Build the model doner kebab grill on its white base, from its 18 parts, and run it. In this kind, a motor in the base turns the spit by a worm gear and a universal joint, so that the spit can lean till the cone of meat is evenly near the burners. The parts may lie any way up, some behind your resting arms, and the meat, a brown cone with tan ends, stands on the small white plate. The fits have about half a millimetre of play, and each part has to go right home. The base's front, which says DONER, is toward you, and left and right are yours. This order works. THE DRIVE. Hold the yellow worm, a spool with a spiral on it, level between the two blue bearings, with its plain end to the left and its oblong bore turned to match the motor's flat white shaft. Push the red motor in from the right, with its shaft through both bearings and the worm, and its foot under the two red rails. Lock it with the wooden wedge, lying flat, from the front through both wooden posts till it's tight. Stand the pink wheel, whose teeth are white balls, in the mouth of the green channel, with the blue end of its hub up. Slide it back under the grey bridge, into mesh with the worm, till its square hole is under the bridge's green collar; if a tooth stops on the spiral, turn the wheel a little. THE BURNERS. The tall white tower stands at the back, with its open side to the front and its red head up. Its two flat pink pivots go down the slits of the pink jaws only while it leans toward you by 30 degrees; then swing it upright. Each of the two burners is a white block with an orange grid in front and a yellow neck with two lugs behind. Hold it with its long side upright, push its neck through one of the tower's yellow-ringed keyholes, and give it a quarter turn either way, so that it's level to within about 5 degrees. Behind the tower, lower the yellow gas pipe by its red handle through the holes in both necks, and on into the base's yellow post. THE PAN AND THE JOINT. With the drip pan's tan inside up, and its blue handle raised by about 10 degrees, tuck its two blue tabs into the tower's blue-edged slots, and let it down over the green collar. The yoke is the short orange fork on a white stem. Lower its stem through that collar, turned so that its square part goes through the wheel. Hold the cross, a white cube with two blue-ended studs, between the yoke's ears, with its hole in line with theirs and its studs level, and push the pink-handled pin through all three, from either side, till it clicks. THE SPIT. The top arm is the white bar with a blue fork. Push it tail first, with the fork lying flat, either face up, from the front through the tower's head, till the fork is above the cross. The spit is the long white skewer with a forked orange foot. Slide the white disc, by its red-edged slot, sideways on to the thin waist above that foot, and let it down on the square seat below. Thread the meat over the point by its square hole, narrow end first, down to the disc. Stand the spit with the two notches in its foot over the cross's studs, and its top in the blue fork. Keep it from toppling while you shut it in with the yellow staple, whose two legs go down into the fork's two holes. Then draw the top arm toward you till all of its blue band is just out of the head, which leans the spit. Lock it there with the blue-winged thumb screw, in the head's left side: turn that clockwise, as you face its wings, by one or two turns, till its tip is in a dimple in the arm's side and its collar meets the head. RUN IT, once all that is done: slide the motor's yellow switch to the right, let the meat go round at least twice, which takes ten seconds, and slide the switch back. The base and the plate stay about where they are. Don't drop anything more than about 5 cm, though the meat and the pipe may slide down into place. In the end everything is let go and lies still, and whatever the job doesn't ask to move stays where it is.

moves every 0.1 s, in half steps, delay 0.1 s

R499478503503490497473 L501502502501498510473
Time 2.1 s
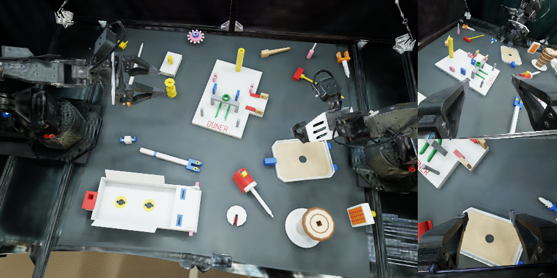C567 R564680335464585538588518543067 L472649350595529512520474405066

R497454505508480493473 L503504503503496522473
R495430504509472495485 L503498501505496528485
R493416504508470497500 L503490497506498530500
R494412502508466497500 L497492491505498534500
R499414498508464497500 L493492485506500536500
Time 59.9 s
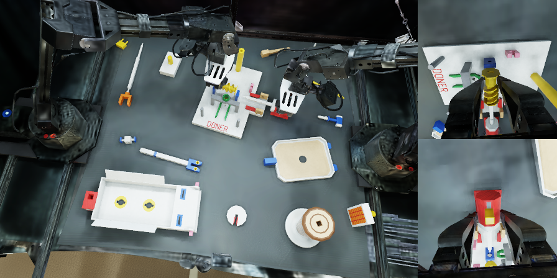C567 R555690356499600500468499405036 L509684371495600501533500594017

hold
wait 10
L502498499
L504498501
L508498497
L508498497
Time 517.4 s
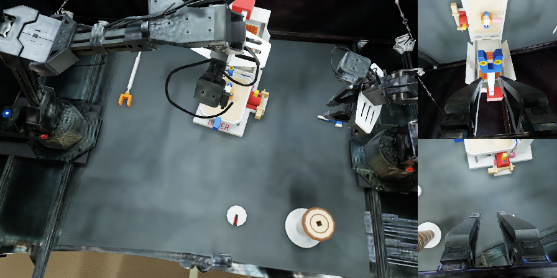C567 R569648331452585523543499590025 L513623353515586548405499532023

L492494501
L492498503
L492498501
L492496503
L491496503
L493496504
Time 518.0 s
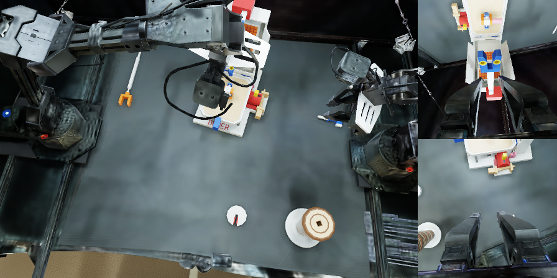C567 R569648331452585523543499590025 L512623352516586548405499532023

L497500503
hold
hold
hold
hold
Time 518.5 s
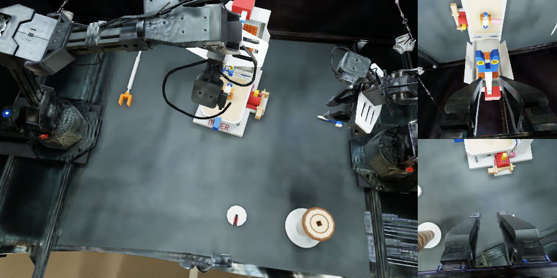C567 R569648331452585523543499590025 L511622352515586548405500531023

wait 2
L501504502
L503504503
L502506506
L504508505
L503508508
L501508508
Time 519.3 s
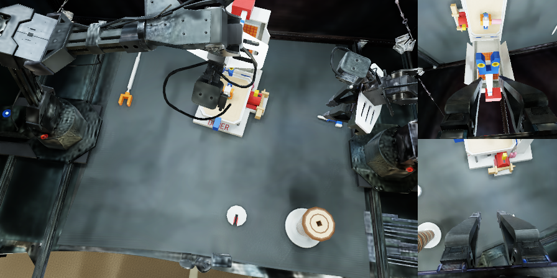C567 R569648331452585523543499590025 L512624352516586548405499532023

L501506508
L501500508
L500500506
L499500504
L499500504
L499498504
L499498504
hold
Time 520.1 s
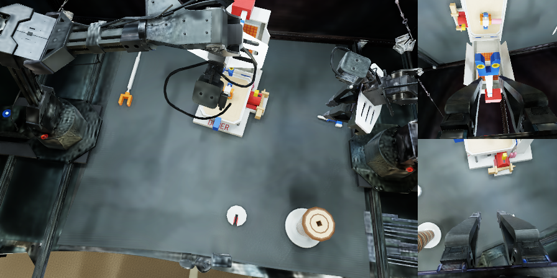C567 R569648331452585523543499590025 L512625353515586548405499531023

hold
hold
L502500499500500500476
L502500499500500500476
L502500499500500500489
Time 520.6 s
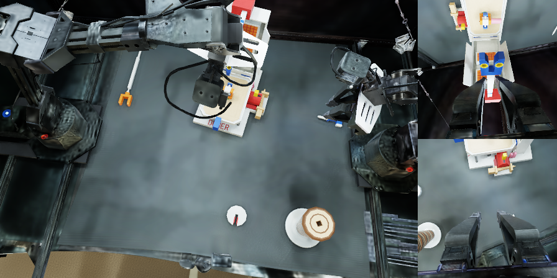C567 R569648331452585523543499590025 L512625354515586548405499531011

L502500499500500500489
L501500497500500500489
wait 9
L502500506500500500509
L504500511
L504500511
L503504516
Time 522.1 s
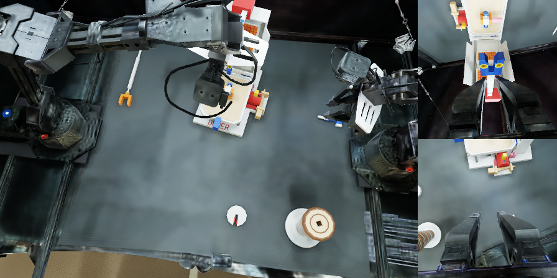C567 R569648331452585523543499590025 L512624354516586548405500531012

L506504517
L506504517
L505504521
L506504523
L505504521
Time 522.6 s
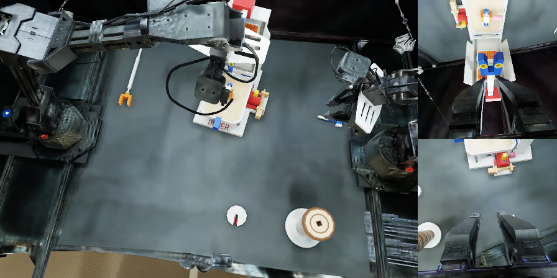C567 R569648331452585523543499590025 L513624355516586548405500532012

L503504522
L501504521
L500504519
L500500500500500500500
hold
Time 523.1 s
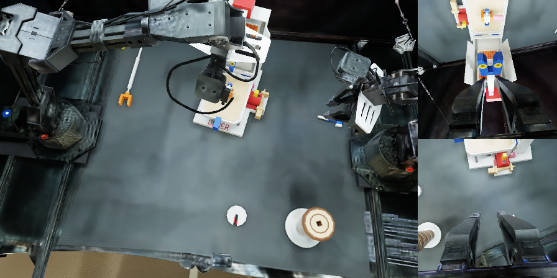C567 R569648331452585523543499590025 L513624355516586548405500532012

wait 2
L503500508
L503500514
L503500514
L504500520
L506500523
L504500526
L504502524
L500500500500500500500
L500500500
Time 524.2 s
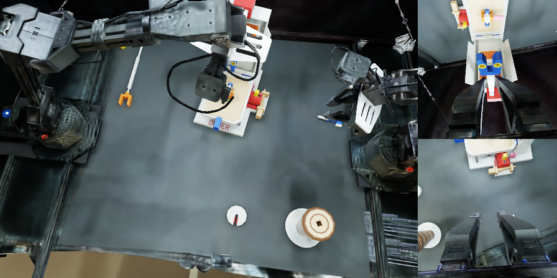C567 R569648331452585523543499590025 L514624355517587547406500533012

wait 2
L501500508
L503502514
L503502514
L503500514
L503500514
L501502515
L500500500
L500500500
L498500501
L497500499
L497500497
L494500496
L494500496
L495500497500500500514
L494498496500502500512
L494500494500502500507
L494500496
L496498493
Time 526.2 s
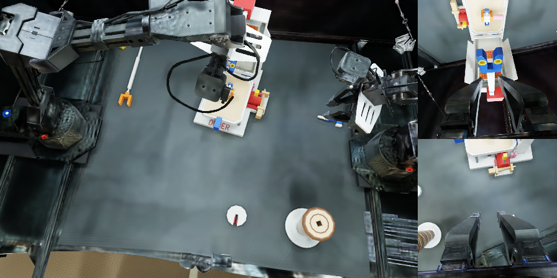C567 R569648331452585523543499590025 L513624356517586547406500533023

L497498497
L499500496
L501500496
L501500496
hold
L501502496
hold
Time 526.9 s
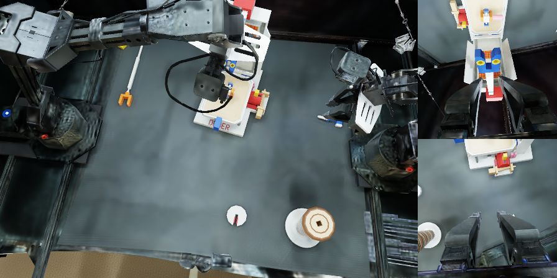C567 R569648331452585523543499590025 L513624356517587547406500533023

hold
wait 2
L497498497500498500500
L494494494
L491492491503496501500
L490488489503496501500
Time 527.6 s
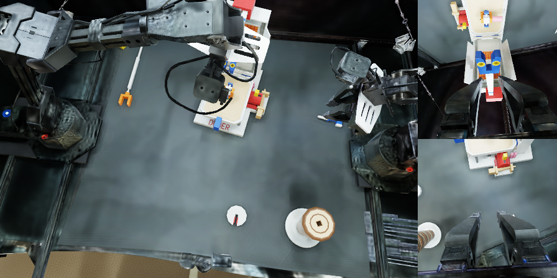C567 R569648331452585523543499590025 L512624355516587547405500533023

L493488492
L499492496
L502494499
L503492501
L503492501
L502494499
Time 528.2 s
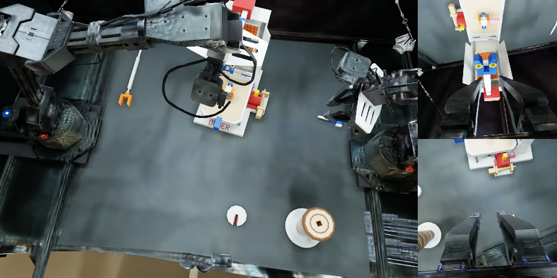C567 R569648331452585523543499590025 L511623353515586548405499531023

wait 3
L503502503
L506506504
L506510506
L506512511
L506514511
L506516511
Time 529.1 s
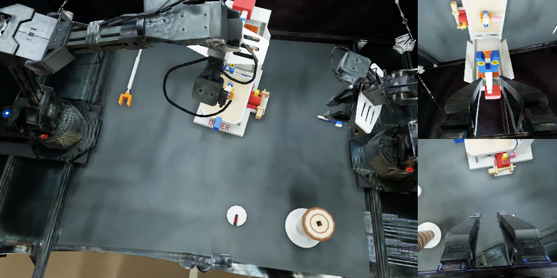C567 R569648331452585523543499590025 L512622353517586548405500532023

L502518512
L501518510
L501516508
L499516509
L499518509
L499516509
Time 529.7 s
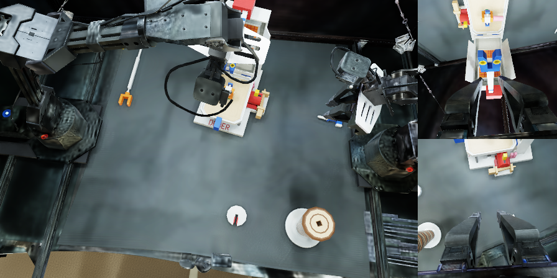C567 R569648331452585523543499590025 L513622353517586548405501532023

L499514509
L499508504
L499506503
L500502500
hold
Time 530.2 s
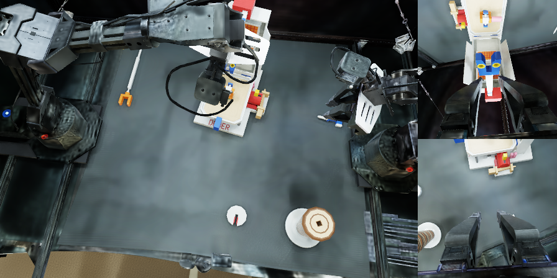C567 R569648331452585523543499590025 L512624355515586548405499531023

hold
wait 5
L502500499500498500476
L502498499500498500476
L500496500499500498489
L500496500499500498489
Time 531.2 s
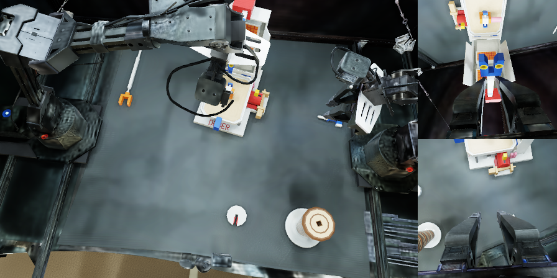C567 R569648331452585523543499590025 L513625355515586548405499531011

L501498502501498497490
hold
hold
hold
hold
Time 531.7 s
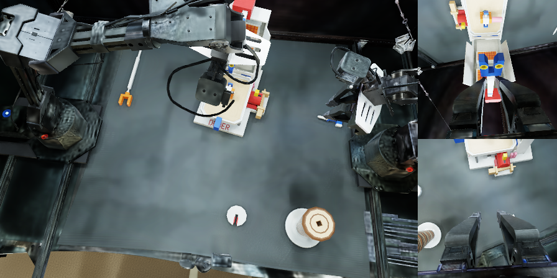C567 R569648331452585523543499590025 L513625355515586548405499530011

L501498504500500500509
L501496508
L503496514
L503498520
L505496521
L506498523
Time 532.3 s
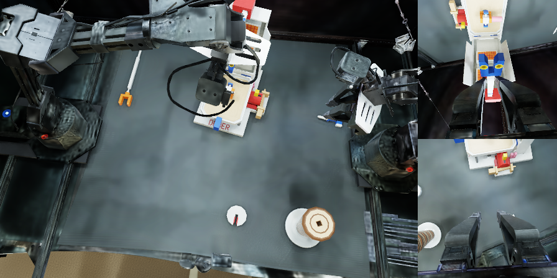C567 R569648331452585523543499590025 L513624355515586549405499531012

L505498521
L505500521
L504500520
L504500520
L505500521
L504500520
L505500521
L504500520
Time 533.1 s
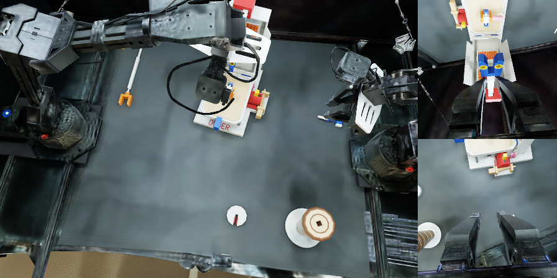C567 R569648331452585523543499590025 L513624355516586548405500532012

L503502520
L504500520
L504500526
L504500532
L500500500500500500500
L500500500
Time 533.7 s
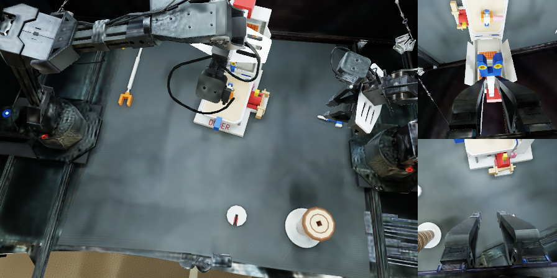C567 R569648331452585523543499590025 L514624355516587547405500532012

L500500500
L497500499
L497500497
L496500495
L494498496
L492498494
L493498492
L494500494
L494498494
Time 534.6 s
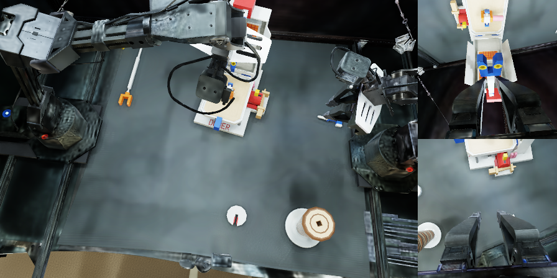C567 R569648331452585523543499590025 L514624355516586548405500532012

L494500494499500503514
L494500494500500500512
L495500491498502501507
L497498491
L499496492
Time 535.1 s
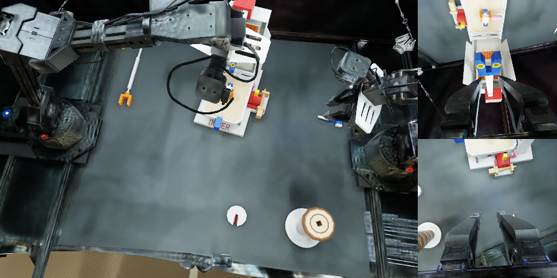C567 R569648331452585523543499590025 L513625356515586548405499532023

L500498494
L500498494
L499498496
hold
hold
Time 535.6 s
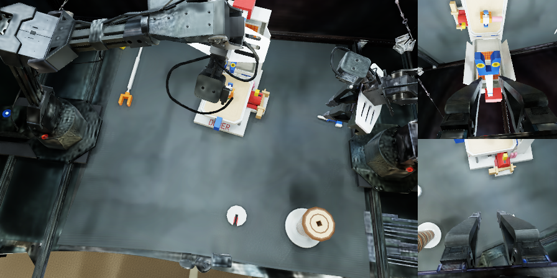C567 R569648331452585523543499590025 L513624355516587547405500532023

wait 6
L499500498
L497502497
L496504493
L496506493
L498504494
hold
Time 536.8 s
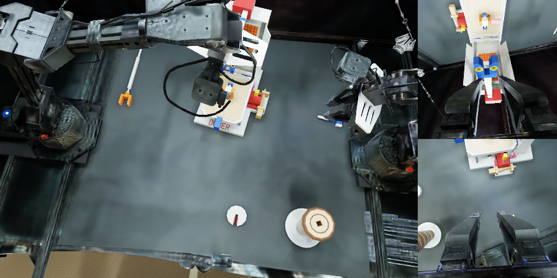C567 R569648331452585523543499590025 L512625354516587547406499533023

hold
hold
L500500500500500500495
L500502500499500503495
L500500500500500500495
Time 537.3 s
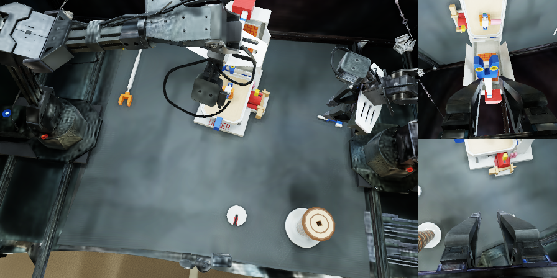C567 R569648331452585523543499590025 L512625354516587547405499533021

L502500499500500500495
L503500501500500500495
L500500500500500500495
L502500499500500500495
L501502502500500500495
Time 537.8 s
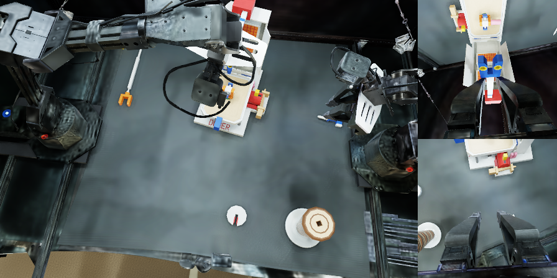C567 R569648331452585523543499590025 L512625354516587547405499533013

L502500499500500500495
L502500499500500500495
L500500500500500500495
L502502499500500500508
hold
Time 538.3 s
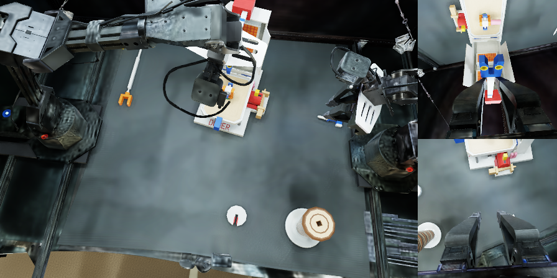C567 R569648331452585523543499590025 L512625354516587547405499533012

hold
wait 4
L502494499
L502494499
L502494499
L500496500
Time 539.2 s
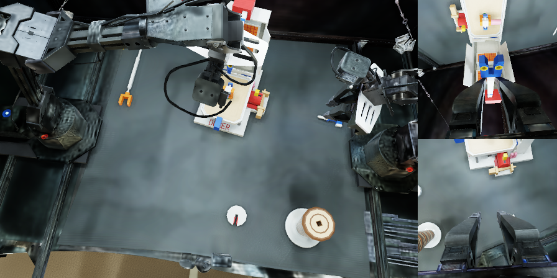C567 R569648331452585523543499590025 L512625354515587547405499532012

hold
hold
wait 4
L501494502
L501494504
L503496508
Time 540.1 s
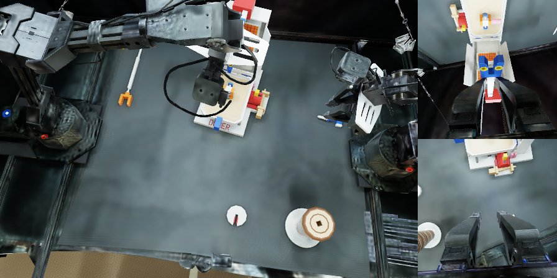C567 R569648331452585523543499590025 L512624354516587547405499532012

L502496512
L503498516
L504498520
L504500520
L504500520
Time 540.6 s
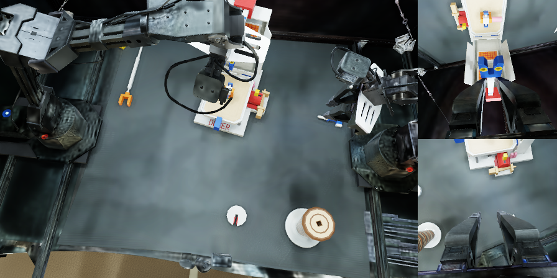C567 R569648331452585523543499590025 L513623355516587547406499533012

L503500516
L502502512
L501502510
L499502509
L499502511
L501500508
L500500506
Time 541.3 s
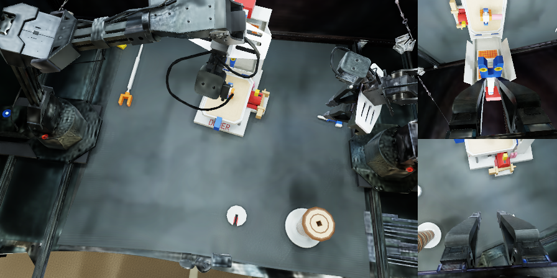C567 R569648331452585523543499590025 L513623356516587547406500533012

L499502504
L497500505
L499500504
hold
hold
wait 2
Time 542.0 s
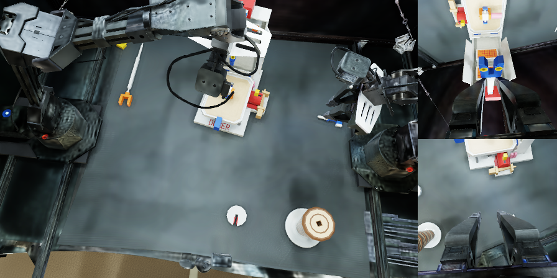C567 R569648331452585523543499590025 L513623358516587547405500532012

L501500496
hold
L501500502
L504500507
L504500507
L506500511
L504500513
L504500511
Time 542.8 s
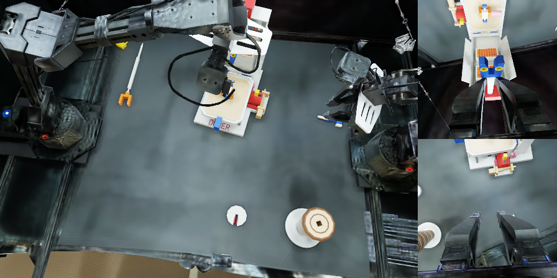C567 R569648331452585523543499590025 L514623359515587547405499532012

L504500511
L505498515
L504500513
L505500515
L505500515
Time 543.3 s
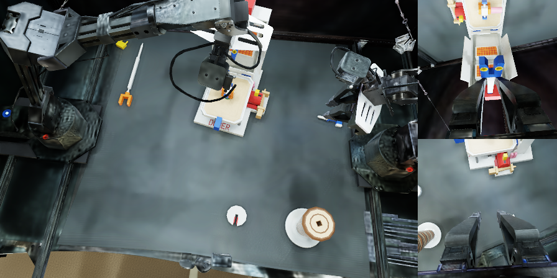C567 R569648331452585523543499590025 L514623361515587547405499532012

L504500513
L503502508
L501500504
L501498504
hold
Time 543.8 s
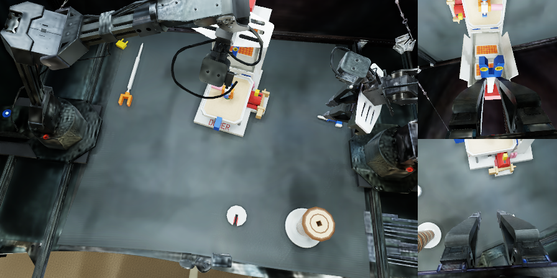C567 R569648331452585523543499590025 L515623363516587547405499532012

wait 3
L502500506
L505502509
L507502515
L506500517
L503500509
L503502509
L504500511
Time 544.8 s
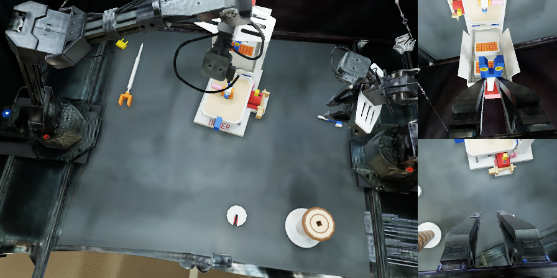C567 R569648331452585523543499590025 L516623366516587547405499533012

L505500515
L507498515
L505500509
hold
hold
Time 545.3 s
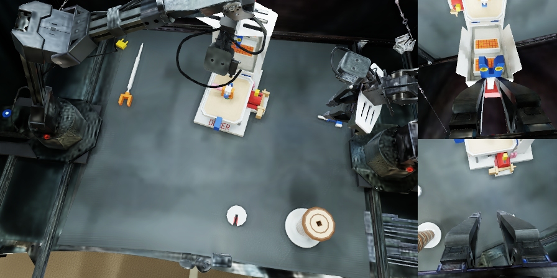C567 R569648331452585523543499590025 L517623369516587547405499532012

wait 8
L501500504
L503500509
L503498509
L503498514
L504500513
L504500513
